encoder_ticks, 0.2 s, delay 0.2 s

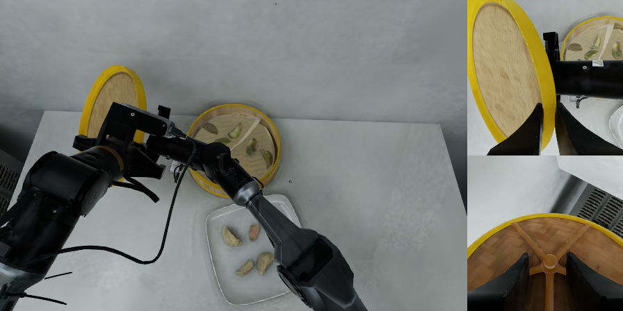R joints 40 150 -139 90 25 55, 484 238 204, 40 91 -13, -81 29 -50, 37. L joints -21 87 -87 13 58 -3, 394 186 289, 61 0 -80, -28 -94 -21, 11. Camera 149 0 777, 43 1 -90, 2 -100 -1
2507,3760,463,3075,2331,2677,37,1808,3041,1057,2194,2705,2009,11

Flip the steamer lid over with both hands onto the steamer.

2510,3787,411,3015,2331,2746,39,1808,3041,1058,2194,2705,2009,0
